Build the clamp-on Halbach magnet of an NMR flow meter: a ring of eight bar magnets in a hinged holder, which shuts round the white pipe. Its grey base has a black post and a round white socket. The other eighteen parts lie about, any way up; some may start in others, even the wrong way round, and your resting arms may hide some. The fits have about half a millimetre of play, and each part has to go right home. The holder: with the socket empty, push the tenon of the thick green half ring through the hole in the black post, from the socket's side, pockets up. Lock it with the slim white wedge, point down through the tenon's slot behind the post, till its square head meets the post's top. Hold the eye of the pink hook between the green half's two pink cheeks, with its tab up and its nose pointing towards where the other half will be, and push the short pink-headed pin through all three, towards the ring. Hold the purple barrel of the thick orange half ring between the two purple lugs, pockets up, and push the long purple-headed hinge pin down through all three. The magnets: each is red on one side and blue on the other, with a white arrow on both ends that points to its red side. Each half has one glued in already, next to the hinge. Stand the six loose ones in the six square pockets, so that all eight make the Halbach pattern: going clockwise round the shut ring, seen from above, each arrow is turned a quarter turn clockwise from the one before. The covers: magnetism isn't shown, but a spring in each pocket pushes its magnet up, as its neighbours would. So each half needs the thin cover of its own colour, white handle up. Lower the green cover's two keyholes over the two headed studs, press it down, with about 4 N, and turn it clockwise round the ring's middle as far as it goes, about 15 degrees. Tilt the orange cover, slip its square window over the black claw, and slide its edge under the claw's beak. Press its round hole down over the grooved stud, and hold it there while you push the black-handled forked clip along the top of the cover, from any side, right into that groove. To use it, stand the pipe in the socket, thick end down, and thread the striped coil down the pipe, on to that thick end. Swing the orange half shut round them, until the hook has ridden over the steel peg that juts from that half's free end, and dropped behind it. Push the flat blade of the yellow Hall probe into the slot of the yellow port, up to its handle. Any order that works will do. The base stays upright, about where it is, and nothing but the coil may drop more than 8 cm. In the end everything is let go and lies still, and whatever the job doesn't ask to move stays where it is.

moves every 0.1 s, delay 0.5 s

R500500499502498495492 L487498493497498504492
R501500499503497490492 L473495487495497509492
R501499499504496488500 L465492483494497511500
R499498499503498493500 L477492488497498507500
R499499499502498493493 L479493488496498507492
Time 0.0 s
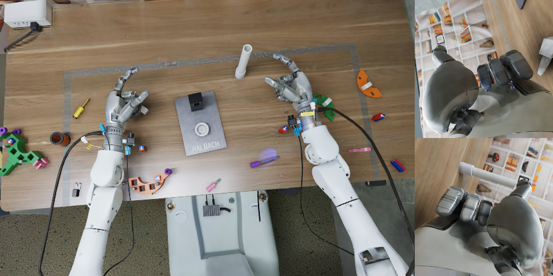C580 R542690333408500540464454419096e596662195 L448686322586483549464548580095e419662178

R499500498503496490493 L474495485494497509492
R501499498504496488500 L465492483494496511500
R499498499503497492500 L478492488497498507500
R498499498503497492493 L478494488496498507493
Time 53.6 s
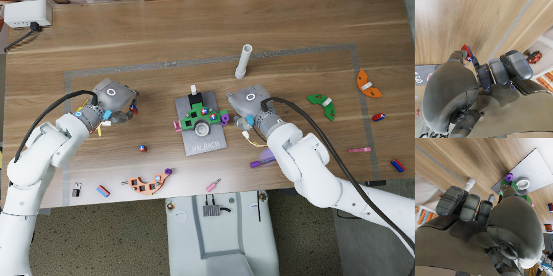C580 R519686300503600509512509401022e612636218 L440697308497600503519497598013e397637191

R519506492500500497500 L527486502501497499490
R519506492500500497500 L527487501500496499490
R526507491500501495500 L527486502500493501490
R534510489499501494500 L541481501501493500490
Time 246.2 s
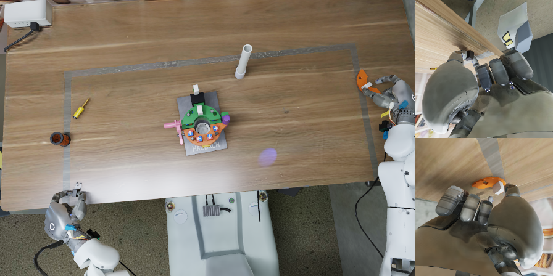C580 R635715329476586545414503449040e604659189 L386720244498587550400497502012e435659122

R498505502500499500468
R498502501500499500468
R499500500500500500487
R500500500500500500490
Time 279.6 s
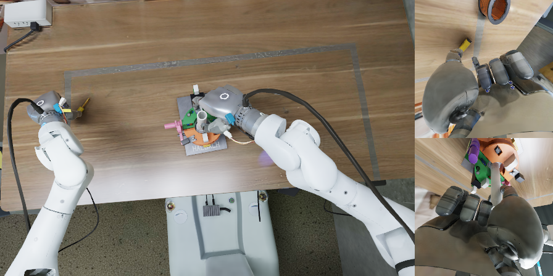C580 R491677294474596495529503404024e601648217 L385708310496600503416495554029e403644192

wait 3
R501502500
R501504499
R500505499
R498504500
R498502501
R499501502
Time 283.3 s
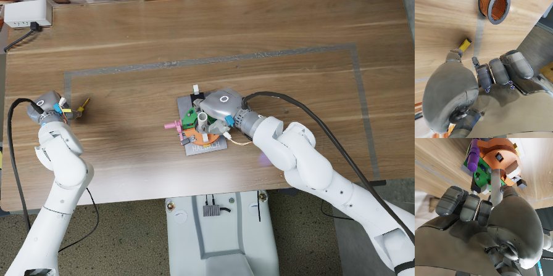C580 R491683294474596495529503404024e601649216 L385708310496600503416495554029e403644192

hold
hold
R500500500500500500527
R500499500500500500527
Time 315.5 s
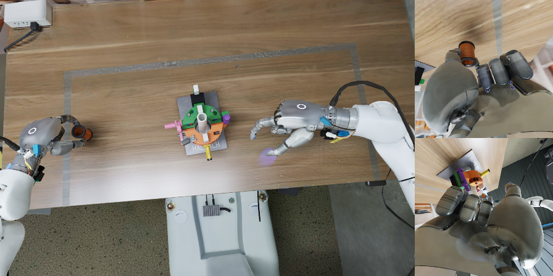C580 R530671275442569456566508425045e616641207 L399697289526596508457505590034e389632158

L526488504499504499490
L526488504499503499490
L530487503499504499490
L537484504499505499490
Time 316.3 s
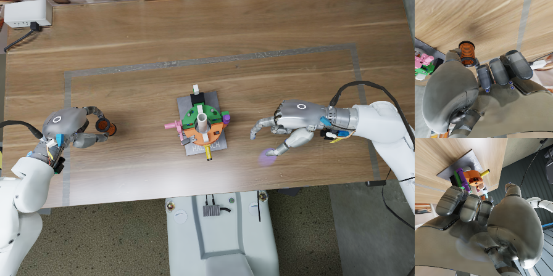C580 R530671275442569456566508425045e616641207 L423686291529596501467509594034e388632164

L527488503499503499490
L527488504499503499490
L531487504499504499490
L538483504499506498490
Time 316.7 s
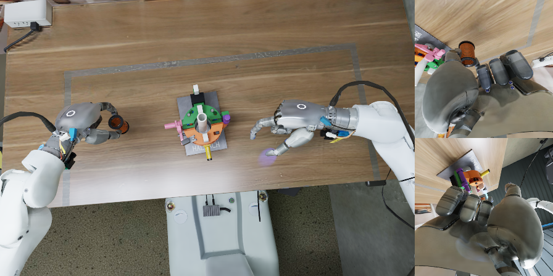C580 R530671275442569456566508425045e616641207 L432682292530595498471511595034e389632168

L527488503500504498490
L526488504500503499490
L530487504499504499490
L539483504499505498490
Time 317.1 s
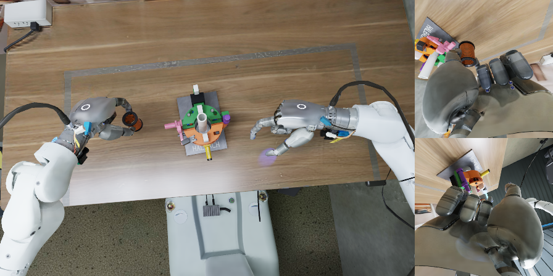C580 R530671275442569456566508425045e616641207 L445676293531595494476514596034e390634175

L527487503499504499490
L527488503499504499490
L531486504499504499490
L537484504499505498490
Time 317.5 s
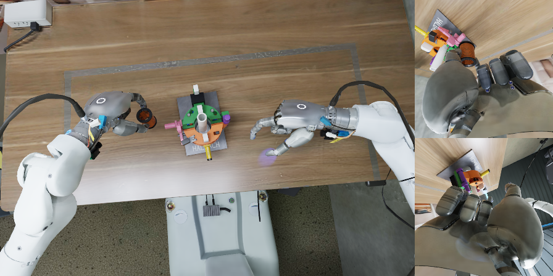C580 R530671275442569456566508425045e616641207 L454672294532594492480515597034e392635181

L527488503499504499490
L525489503499503499490
L525490504499503499490
L526489503499503499490
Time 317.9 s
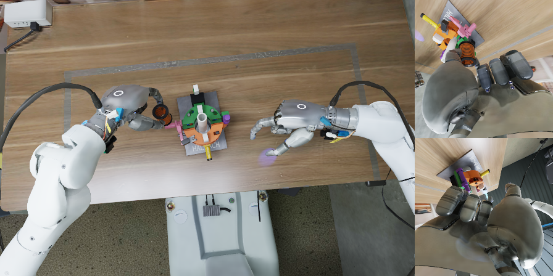C580 R530671275442569456566508425045e616641207 L465667295533594488486518597034e396637189

L520491503499502500490
L516493502499502500490
L511496501
L508502501
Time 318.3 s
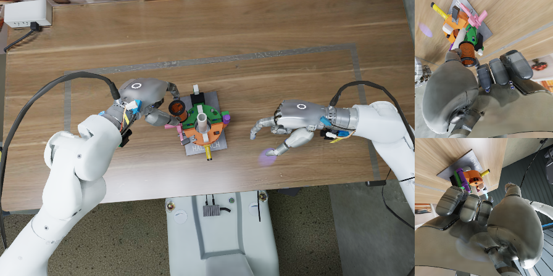C580 R530671275442569456566508425045e616641207 L476662295534593485491519598034e400637197

L506506501500501500490e500497502
L506508501e499498502
L504507502
L504507501499501500490
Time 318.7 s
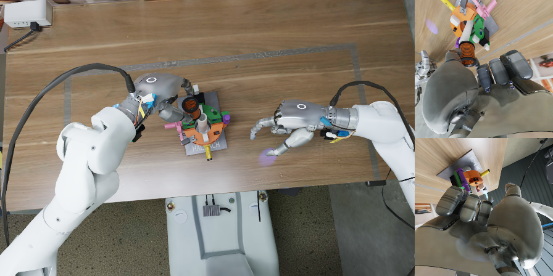C580 R530671275442569456566508425045e616641207 L484659296534592483494521598034e403637203

L505507501
L504505501
L503502500
hold
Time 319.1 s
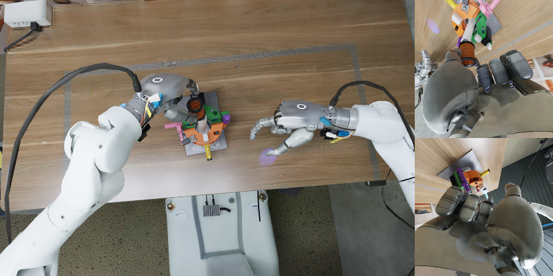C580 R530671275442569456566508425045e616641207 L486661296534592482495521598034e404637204

hold
hold
L502503501
L503506501499499500490
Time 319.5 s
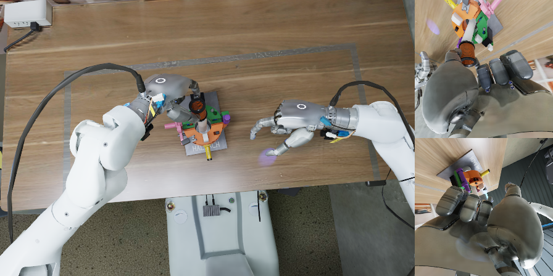C580 R530671275442569456566508425045e616641207 L487663296534592481496522598034e405637204

L503507500
L502506499
L500505500
L500504500
L500504500
L501503498
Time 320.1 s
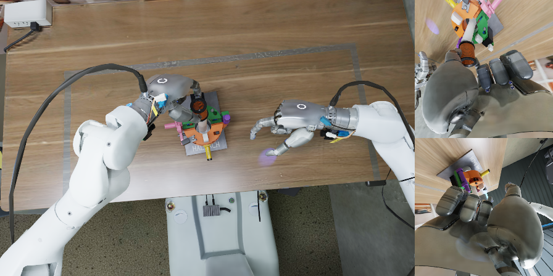C580 R530671275442569456566508425045e616641207 L488664296534592481495522597034e405638205

L501502497
L502501495
L502501495
L502501496
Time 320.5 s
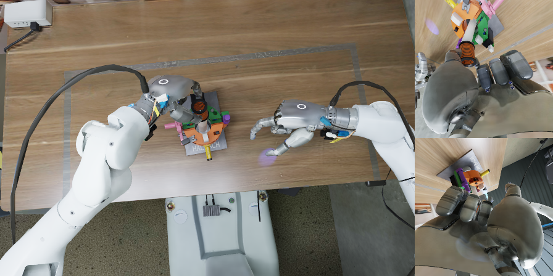C580 R530671275442569456566508425045e616641207 L489665297534592481495522597034e406638204

L500502497
L500503497501500501490
L500504498502500502490
L500505497504500503490
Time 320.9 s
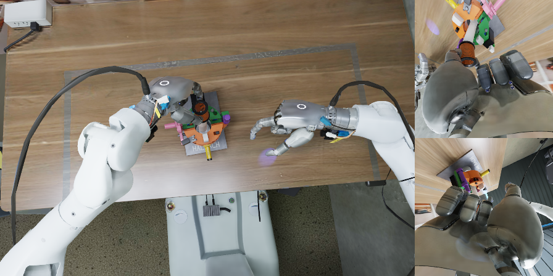C580 R530671275442569456566508425045e616641207 L489665296535592481495522597034e406639204

L500506497506500503490
L501507495508500504490
L501507494509501505490
L503510492508501505490
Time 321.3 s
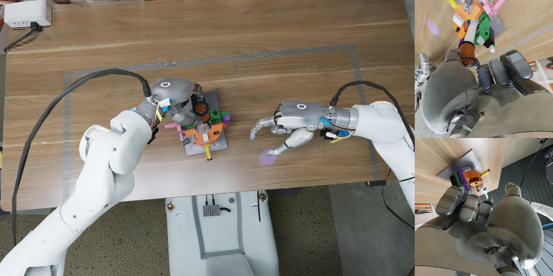C580 R530671275442569456566508425045e616641207 L489666295534593483494520598034e405639203

L500500500500500500490
L500500500500500500490
L496500503
L500502498
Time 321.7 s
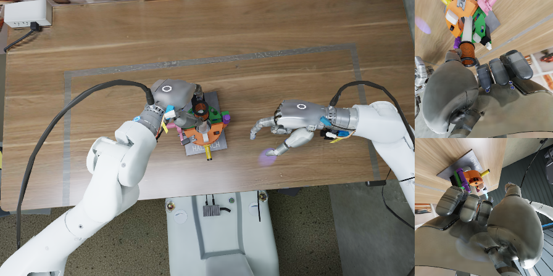C580 R530671275442569456566508425045e616641207 L489666296529596495493507600034e404640201

L501502498
hold
hold
L499500499498500499490
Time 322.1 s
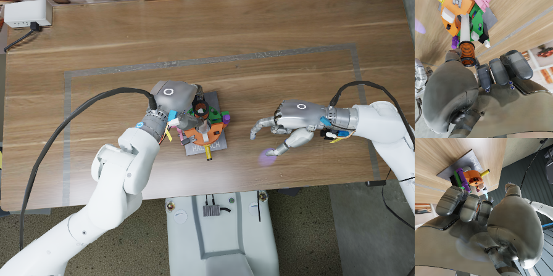C580 R530671275442569456566508425045e616641207 L489666296527596500493502600034e404640200

L499498499496500499490
L498498500494500498490
L498498501493500497490
L497498502492500497490
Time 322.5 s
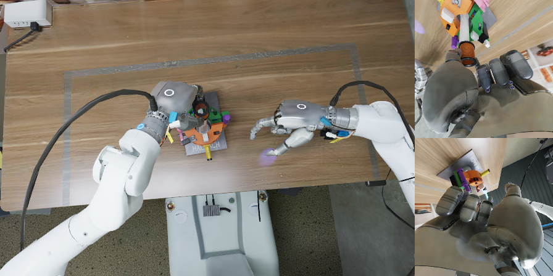C580 R530671275442569456566508425045e616641207 L489666296527596499493502600034e404640199

L497498503492500497490
L497498503493500497490
L497498503493500497490
L498497503496499498490
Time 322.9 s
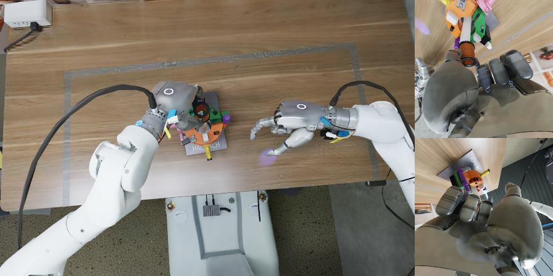C580 R530671275442569456566508425045e616641207 L489666295530595492494511599034e404639201

L498497503
L499498502
L500498501
hold
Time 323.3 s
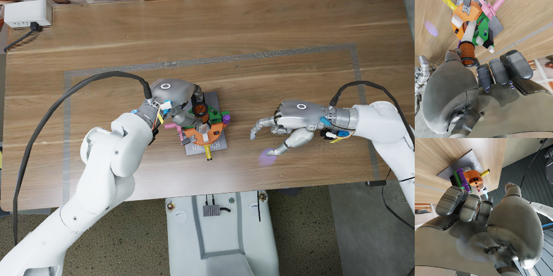C580 R530671275442569456566508425045e616641207 L489666295533593482495521598034e405638203

hold
hold
hold
hold
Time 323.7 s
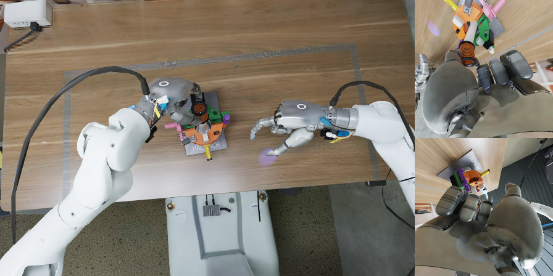C580 R530671275442569456566508425045e616641207 L488666296534592480494523597034e405638204

hold
L499498502
L499496503
L499498503
L500502501
L500504500
L500504500
L501503498
L502502497
L503502495
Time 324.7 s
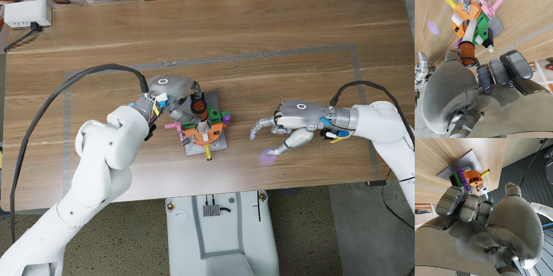C580 R530671275442569456566508425045e616641207 L488665296534592480494523597034e406638205

L503502495
L502503495
L501503496
L500504497501501501490
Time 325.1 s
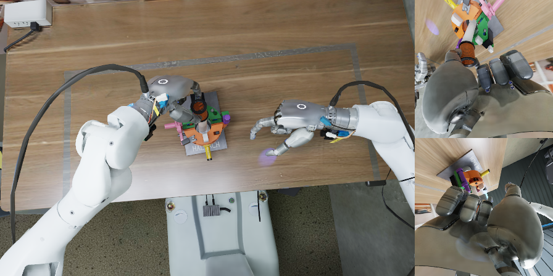C580 R530671275442569456566508425045e616641207 L488665296534592480494523597034e406638205

L500504499502501502490
L500505498505500503490
L501506498507500504490
L502507495508501505490
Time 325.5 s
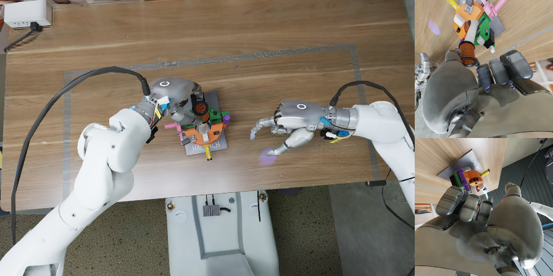C580 R530671275442569456566508425045e616641207 L489665295535592480494523597034e406638204

L502508494509501505490
L503508493509501505490
L503510492508501505490
L502510493503501503490
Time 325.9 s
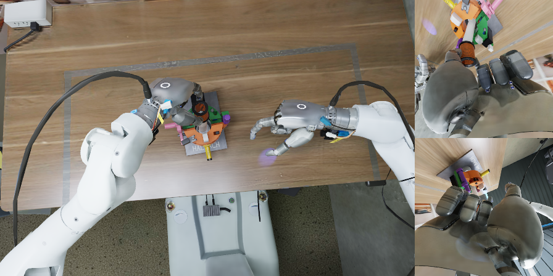C580 R530671275442569456566508425045e616641207 L489665296532594486494517598034e405639203

L502510493
L500500500500500500490
hold
hold
